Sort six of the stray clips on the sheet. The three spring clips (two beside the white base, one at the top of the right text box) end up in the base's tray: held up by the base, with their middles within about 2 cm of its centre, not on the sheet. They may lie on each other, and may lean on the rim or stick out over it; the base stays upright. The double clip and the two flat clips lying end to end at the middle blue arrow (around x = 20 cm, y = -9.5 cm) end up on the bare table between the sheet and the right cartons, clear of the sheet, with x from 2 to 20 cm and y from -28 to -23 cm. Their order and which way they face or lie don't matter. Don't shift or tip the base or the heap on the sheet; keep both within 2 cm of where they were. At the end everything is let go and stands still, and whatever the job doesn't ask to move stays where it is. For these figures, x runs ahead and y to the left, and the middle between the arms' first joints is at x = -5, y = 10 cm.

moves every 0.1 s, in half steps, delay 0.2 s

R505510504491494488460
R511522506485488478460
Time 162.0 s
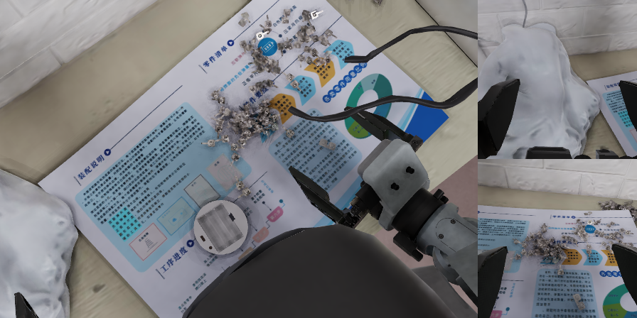C580 R519654285429529564567500574082e581622224 L440637239458532585590500544082e479608160

R520536510479486468460
R524544514478486467469
R527550514476486466481
R527548514478488467493
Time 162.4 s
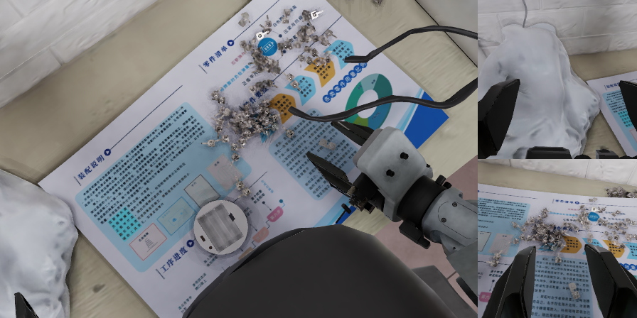C580 R520658286429543556561498579032e584623228 L440637239458532585590500544082e479608160

R521534509483494476500
R518532506485496480500
R515530507486494482500e508502545
R515530507488492480500e509500550
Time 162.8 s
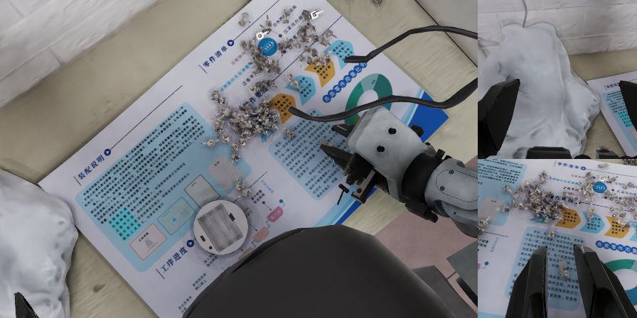C580 R523665288434560545555498584019e586625237 L440637239458532585590500544082e479608160

R516528505488496483500
R513524506488498483500
R511522506486494479500
R511522506486492476500
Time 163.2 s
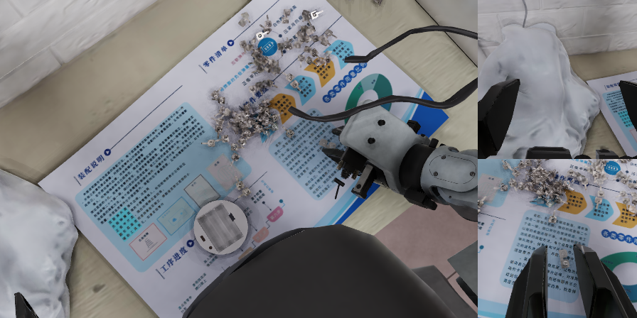C580 R524669288437569536549499587019e587626245 L440637239458532585590500544082e479608160

R512520504484492475500
R512518501484492475500
R512512501491496483500e493500541
R512508501495500491500e501494521
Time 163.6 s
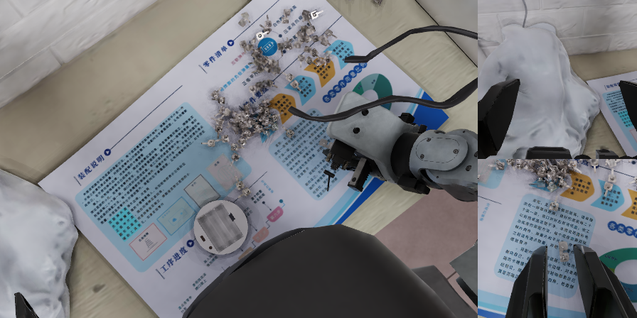C580 R524672288444579526544501590019e585629253 L440637239458532585590500544082e479608160

R509502505
R503500505
R504498508
R504498508
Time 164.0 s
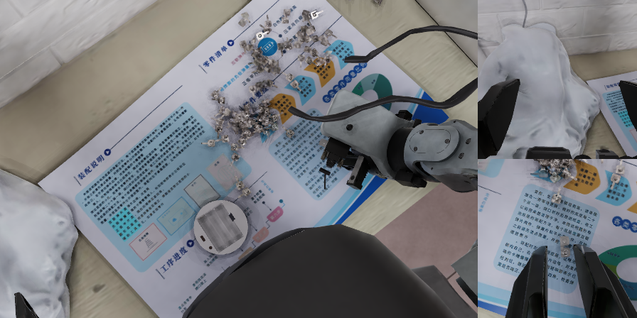C580 R525673287448582522542502591019e584629257 L440637239458532585590500544082e479608160

R504498508
R503500505
hold
hold
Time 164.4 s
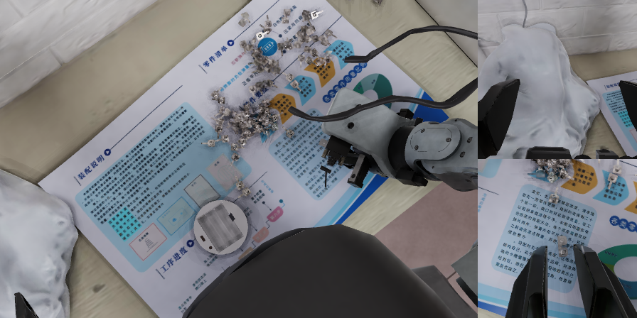C580 R525673288448582523542501591019e584629257 L440637239458532585590500544082e479608160

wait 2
R499506502
R499512502
R499516502
R496516505
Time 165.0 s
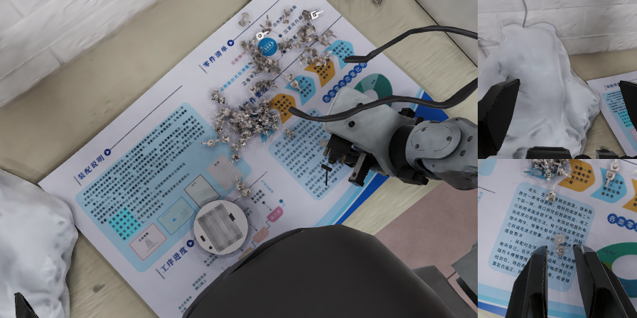C580 R526674288449583523543502590019e584629257 L440637239458532585590500544082e479608160

R498516506
R498514503
R498510503
R498512503
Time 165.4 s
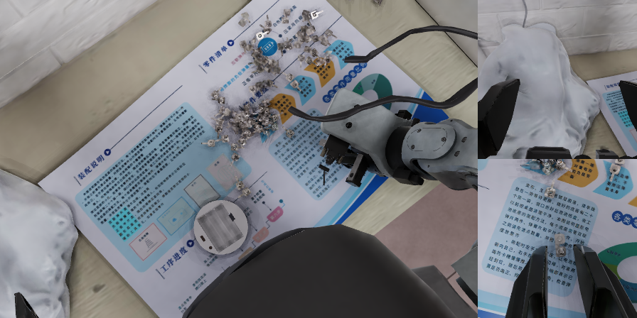C580 R526677289449583523543502590019e584629257 L440637239458532585590500544082e479608160

R496510502
R497508500e502494507
R497504500e504492508
R498504499
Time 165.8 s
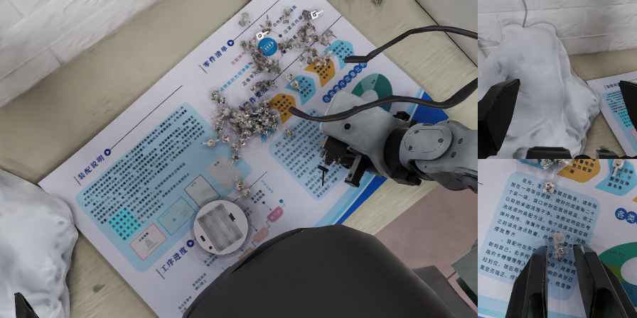C580 R526679289449583523543501590019e584629257 L440637239458532585590500544082e479608160

R499506494
R502506494
R504508495
R500500500
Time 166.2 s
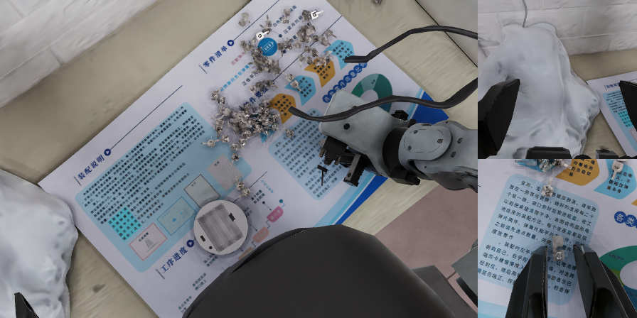C580 R525679289448582524543501590019e585628258 L440637239458532585590500544082e479608160

R500500500500500500500
hold
hold
hold
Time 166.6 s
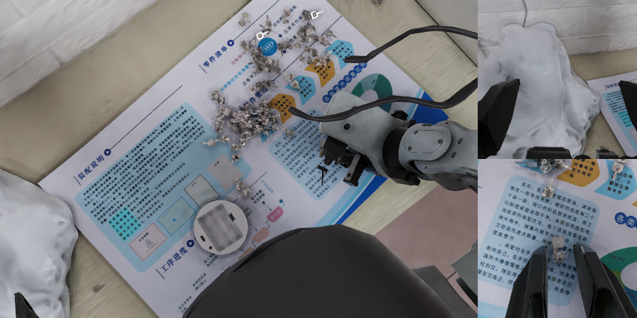C580 R525679289448582524543501590019e585628258 L440637239458532585590500544082e479608160

hold
R501500498500500500481
R501500498500500500481
R500500497500500500493
R500500500500500500493
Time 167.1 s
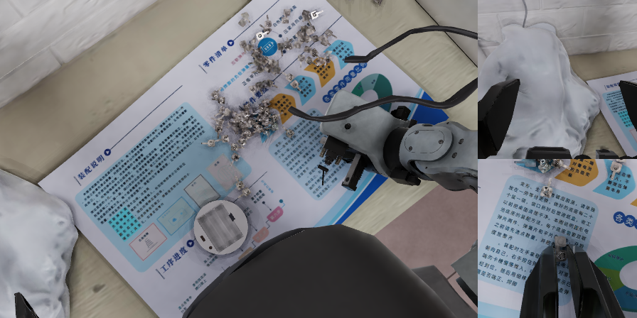C580 R525679289448582524543501590008e585628258 L440637239458532585590500544082e479608160

R500500500500500500493
R502488501505510497493
R502476501508518493493
R510464510512526491493
R522460515513530490493
R541472532515530491493
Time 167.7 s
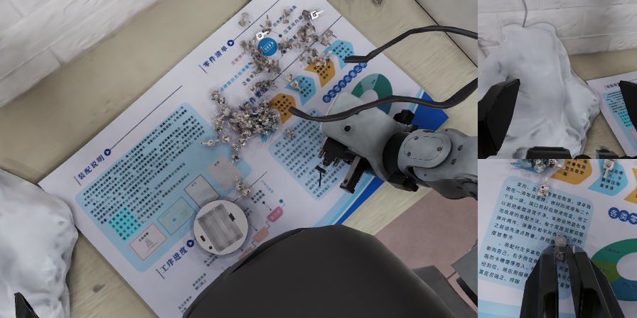C580 R526677289452583530550497587008e584630256 L440637239458532585590500544082e479608160

R557484545513528490493e515484491
R548492543511520493493e522474502
R547496544511522496493
R550498547511524496493
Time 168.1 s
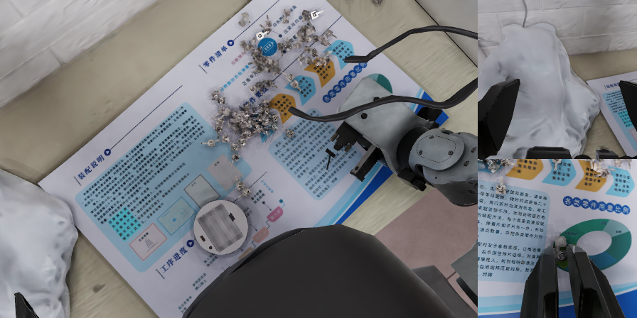C580 R534673295464582544563487577008e583631253 L440637239458532585590500544082e479608160

R551498548511522496493
R556496555515524494493
R562498557513524493493
R558498553513522493493e508488503
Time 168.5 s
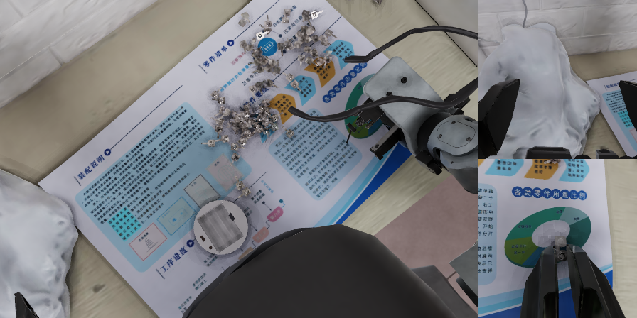C580 R542673301473581551572482567008e586628252 L440637239458532585590500544082e479608160

R553498549513522493493
R545498543512522494493
R538500535511522496493
R531500529509516495493
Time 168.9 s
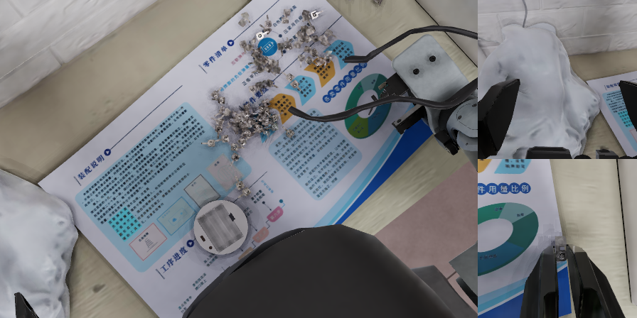C580 R551674308484579559578474556008e586627252 L440637239458532585590500544082e479608160

R523502526511516496493
R520504523512518494493
R516508518511518496493
R513508516509516495493
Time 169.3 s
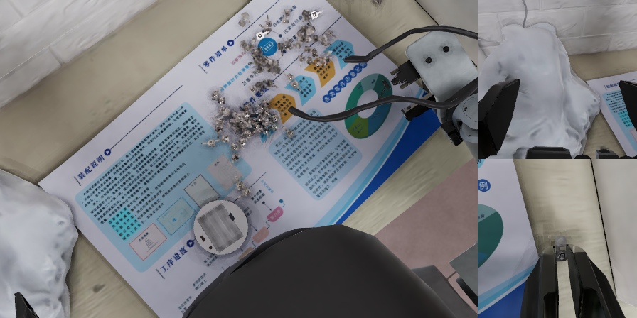C580 R556675312492577563583470547008e585629251 L440637239458532585590500544082e479608160

R510504513507510495493
R507506511507510495493
R508508509507510495494
R507510508507510495494
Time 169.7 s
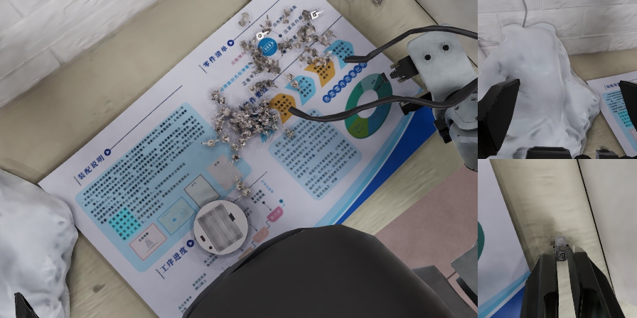C580 R558677314499575567586466539008e583632251 L440637239458532585590500544082e479608160

R504504508505506497494
R502498507
R501496506
R499496507
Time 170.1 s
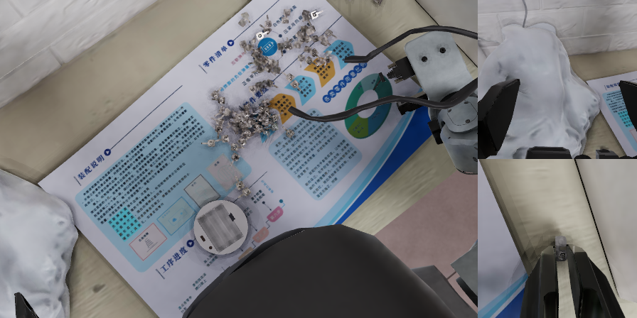C580 R559679314504573568587464534008e582633250 L440637239458532585590500544082e479608160

R499496507
R499496504
hold
hold
hold
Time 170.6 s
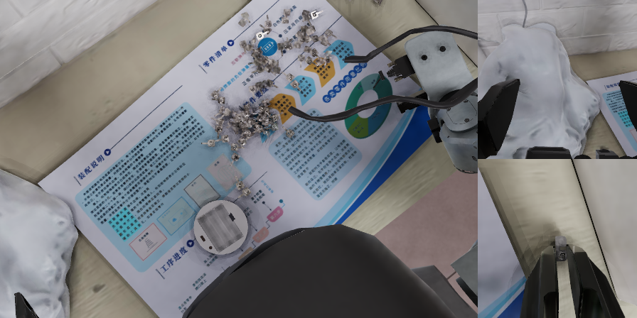C580 R559678315505573568587463533008e581633251 L440637239458532585590500544082e479608160

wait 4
R502500501500500500514
R502500501500500500509
R496488499496494505505
R490478497494490508500
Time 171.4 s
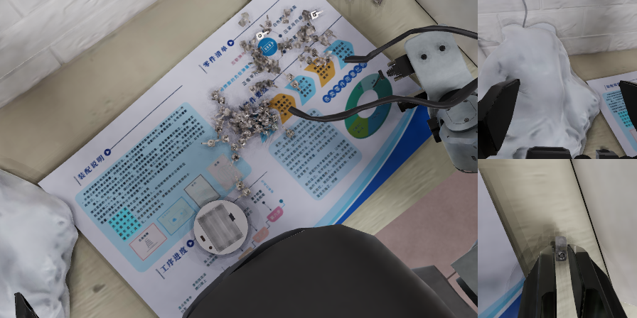C580 R559678315505573569587463533013e581633251 L440637239458532585590500544082e479608160

R469474494487484513500
R454480487483482515500
R435490482483482515500
R421496481486482514500
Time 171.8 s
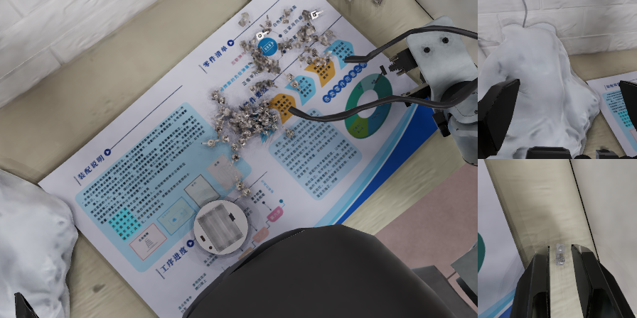C580 R556674315497575566586468540016e582632253 L440637239458532585590500544082e479608160

R432502482487486510500
R430508478487486507500
R426508477485486509500
R417508476485486509500e462518536
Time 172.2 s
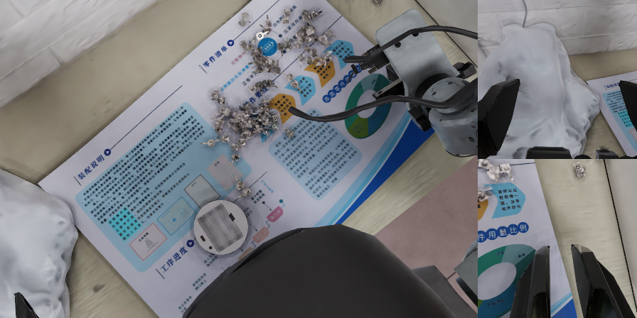C580 R544672314486578561584477549016e578635258 L440637239458532585590500544082e479608160

R417508476484486508500e463512537
R420512475484484508500
R427512476485486509500
R445510477488488506500
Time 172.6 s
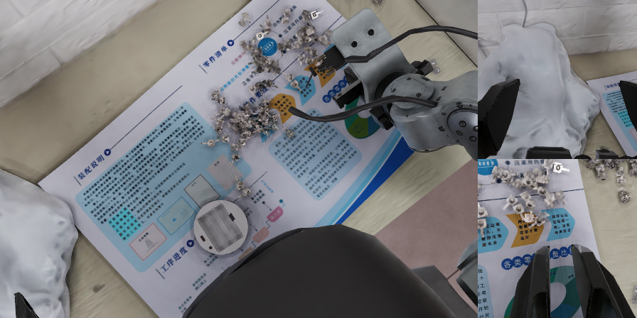C580 R530672312477580556581484556016e572638264 L440637239458532585590500544082e479608160

R454510481488488506500
R461510485488488506500e502486527
R464510487489488507500e512480527
R467508487491490508500
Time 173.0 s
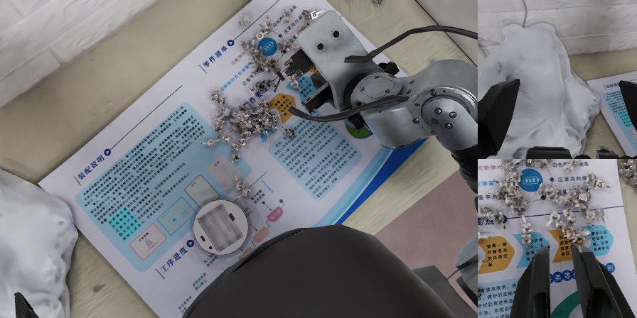C580 R522673310471581550578489562016e567640267 L440637239458532585590500544082e479608160

R467506484490492510500
R475508490491492508500
R481512492491490508500
R484516495492490507500e510486513
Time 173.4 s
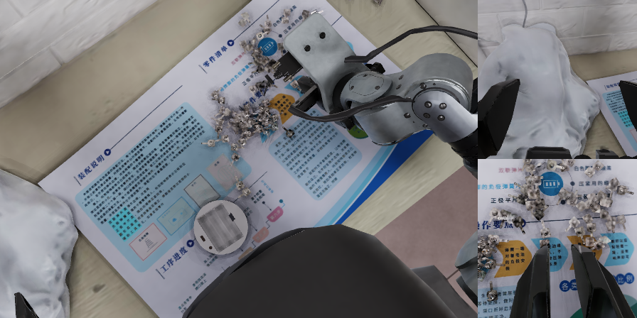C580 R518674309467582546575494565016e568638270 L440637239458532585590500544082e479608160

R490512500496494505500
R492508497
R494504498
hold
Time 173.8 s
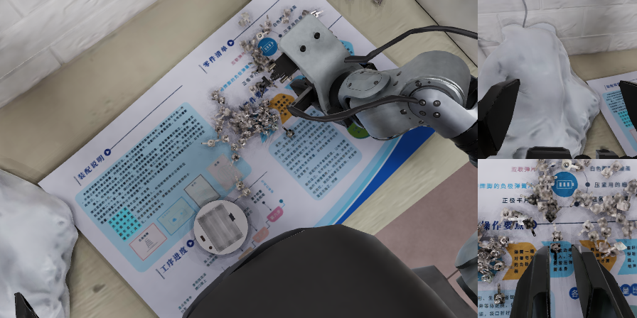C580 R515676308462583541573499569016e569636272 L440637239458532585590500544082e479608160

hold
hold
hold
hold
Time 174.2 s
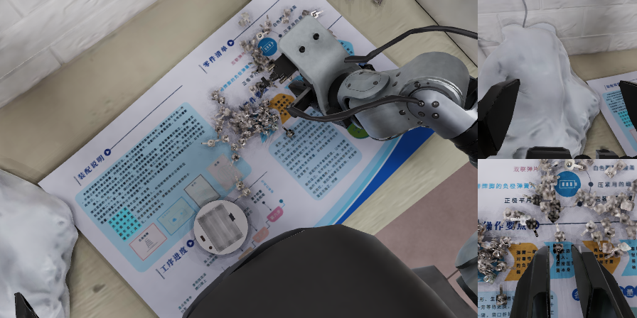C580 R515676308461583541573500569016e569636272 L440637239458532585590500544082e479608160

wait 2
R498504499
R500512500
R502510501
R503512500
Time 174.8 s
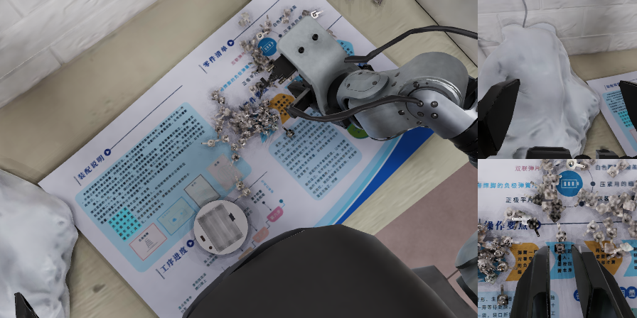C580 R515677308461583540572501569016e569636272 L440637239458532585590500544082e479608160

R503512500
R504512498
R504512498
R504508498
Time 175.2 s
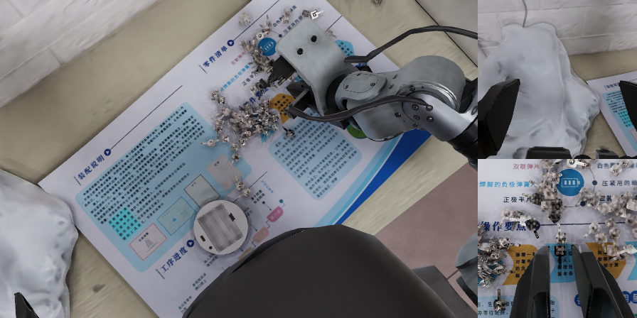C580 R515678308461583540572500569016e569636272 L440637239458532585590500544082e479608160

R501504498
R502504497
R502504497
R504504495
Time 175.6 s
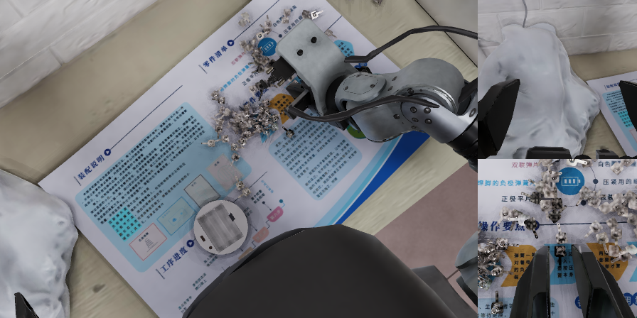C580 R515679309460582541572501569016e569636271 L440637239458532585590500544082e479608160

R502504497
R502504497
R502504497
R502504497
R502502497
R502502497498500499485
R502502497498500499485
R502504497498500499494
R502502497498500499494
R501502498498500499494
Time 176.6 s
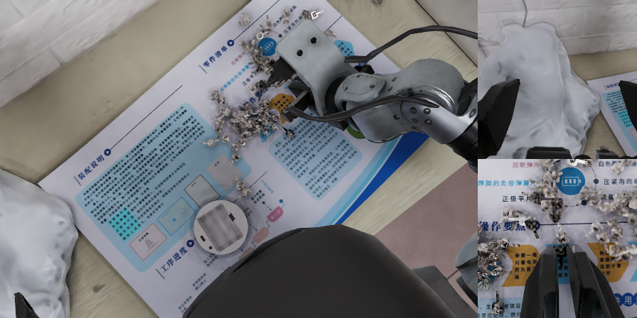C580 R515679308460582541572501569008e569637271 L440637239458532585590500544082e479608160

R507490495502504494494
R511474493507510491494
R527462495511516489494
R535452504516518492494
R552464521516518492494
R561478530515514494494
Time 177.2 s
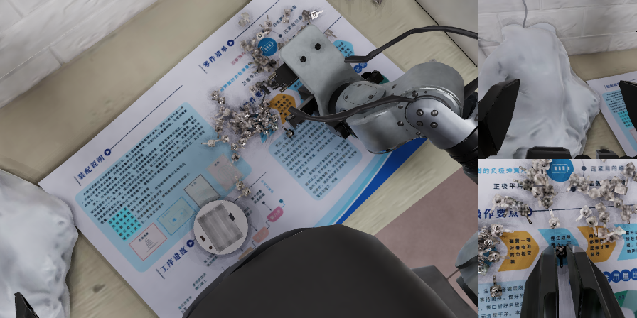C580 R519676307470584546576492564008e569638269 L440637239458532585590500544082e479608160

R562486534514514496494e545470495
R563486542517514495494e545466495
R564486545515514497494
R567488548515514497494
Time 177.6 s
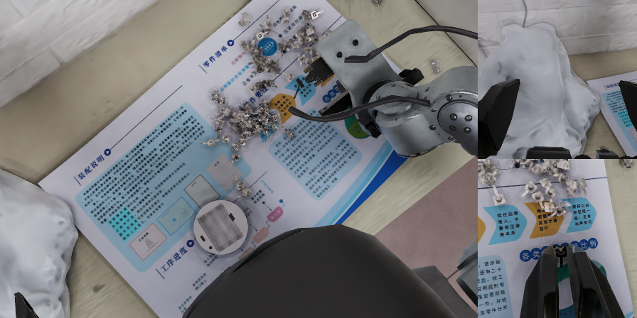C580 R531675310481583552581483557008e575635266 L440637239458532585590500544082e479608160

R544486537514510498494
R540486537515510497494
R538488535515510497494
R546490536515512494494
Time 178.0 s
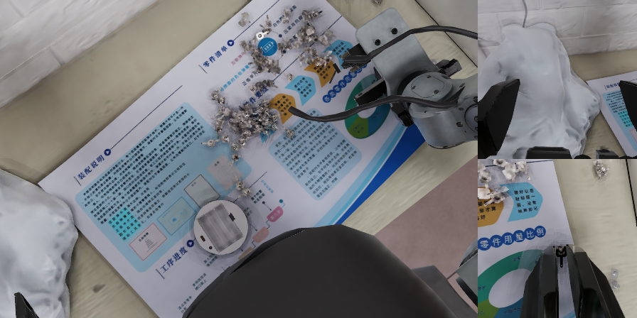C580 R542675314487581557583477551008e581630264 L440637239458532585590500544082e479608160

R537490534515510497494
R528494529514510496494
R523498526514510496494
R518500522514510496494
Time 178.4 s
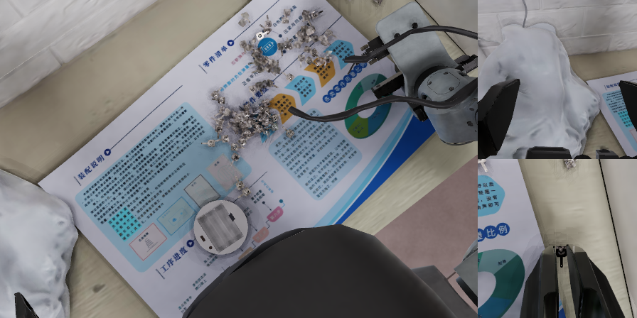C580 R549676317494579561585472545008e582629263 L440637239458532585590500544082e479608160

R512500520514508496494
R509498517511506496494
R506502515510506497494
R503502515510506497494
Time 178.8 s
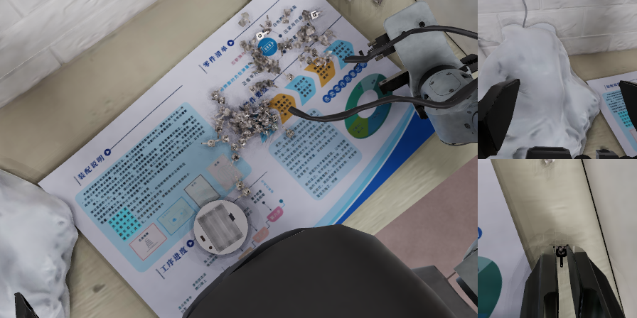C580 R552677319500576565586467539008e582630262 L440637239458532585590500544082e479608160

R503504515511506496494
R502498514510504497494
R500494513507502501494
R498494509
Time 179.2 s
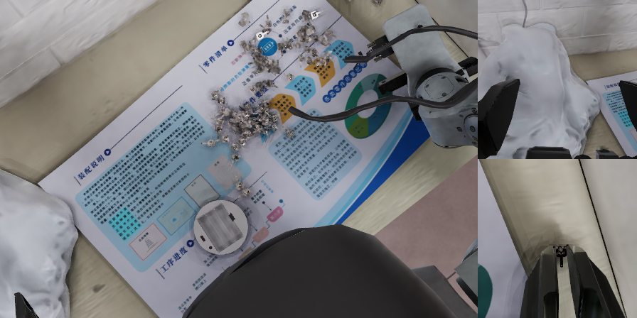C580 R553679320504574567586464535008e581631262 L440637239458532585590500544082e479608160

R498494509
R498494509
R498494509
R497494508
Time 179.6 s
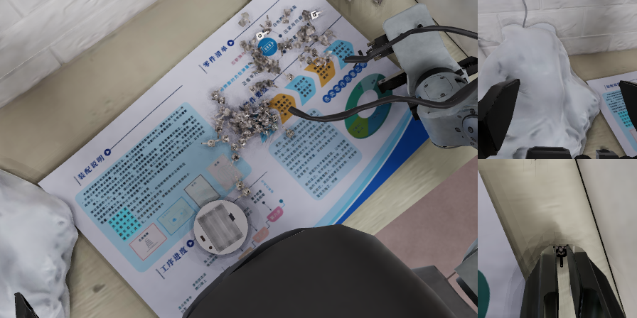C580 R554679321504574568587463534008e581631261 L440637239458532585590500544082e479608160

R498494506
R499494504
R499496504
R500496503
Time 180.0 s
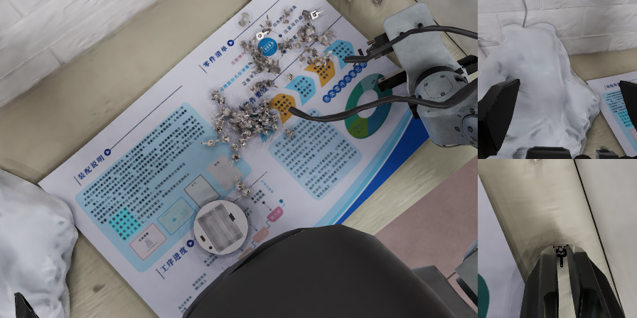C580 R553679321504573568587464534008e581631262 L440637239458532585590500544082e479608160

hold
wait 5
R500500500500500500514
R498500499500500500509
R494490498496492502505
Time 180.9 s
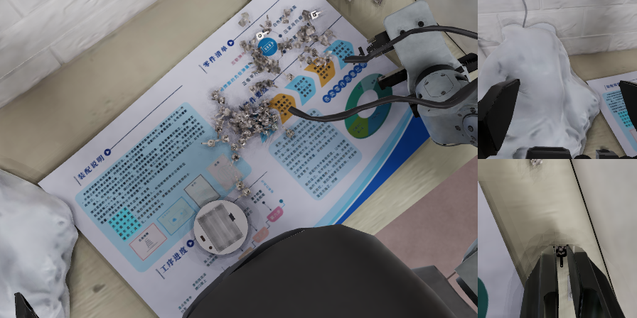C580 R553678322504573569587463534009e581631262 L440637239458532585590500544082e479608160

R491480495492484507500
R473476489486476512500
R457478484483474515500
R435486479483474515500
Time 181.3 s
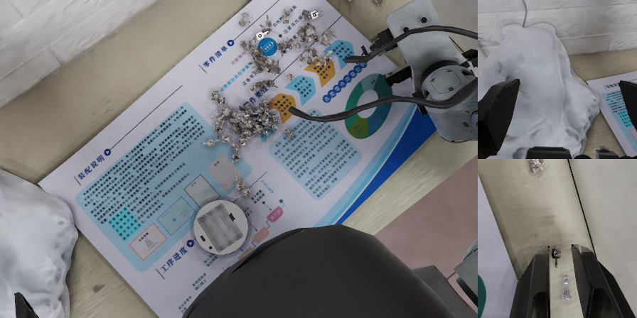C580 R553676322499574568585465540016e582629263 L440637239458532585590500544082e479608160

R422496477482474514500
R433502478486480512500
R435508472484480508500
R431508471487480507500
